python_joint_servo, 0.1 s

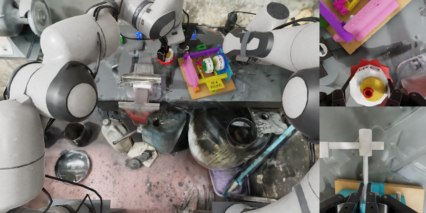R joints -4 29 2 -113 4 154 66, 667 -332 86, 20 3 -98, -94 -27 -20, 8. L joints -6 53 -30 -72 29 119 74, 678 -27 93, 2 1 -100, -91 41 -1, 63. Camera 72 -2 922, 39 0 -92, 2 -100 1
right.servo_j([-0.074, 0.511, 0.028, -1.973, 0.076, 2.682, 1.158])
right.gripper.move(0.008)
left.servo_j([-0.109, 0.932, -0.519, -1.258, 0.497, 2.080, 1.290])
left.gripper.move(0.063)

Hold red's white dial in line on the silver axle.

right.gripper.move(0.000)
left.servo_j([-0.092, 0.923, -0.539, -1.266, 0.467, 2.070, 1.307])
left.gripper.move(0.022)
